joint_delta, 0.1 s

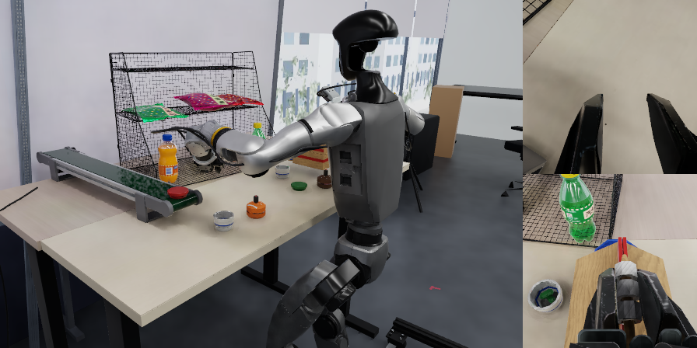R joints 7 -68 -38 -35 102 56 -36, 288 -268 182, 86 -5 -50, -6 -100 1, 14. L joints -44 63 -26 11 -30 35 -63, 345 170 103, 35 -62 -70, -87 -49 -1, 28. Camera -401 902 443, 59 -75 -32, -78 -62 1

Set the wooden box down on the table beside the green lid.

R480466451521471561688486 L500500500500500500500501
